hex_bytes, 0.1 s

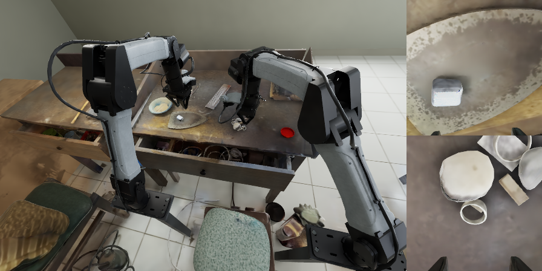R 115 494 453, 0 100 0, 43 0 90, 33. L -150 460 534, -1 100 -1, 88 0 -47, 38. Camera 559, -10 79 61, 99 12 0

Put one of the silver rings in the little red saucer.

80C7E08397FF7FE814A9180080080080080080099C
